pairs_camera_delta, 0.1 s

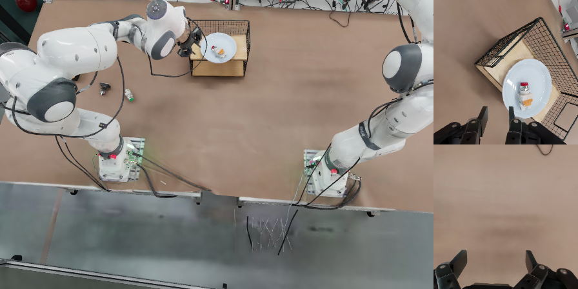R 578 -570 1021, 4 36 93, 100 -1 -4, 83. L -93 -430 1091, 26 -3 97, 62 -76 -19, 30. Camera 1209, 0 -30 -95

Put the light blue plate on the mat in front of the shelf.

L: position x=+23 y=+11 z=+16 rotation rx=+2.0 ry=+0.1 rz=-7.4 grip=+1
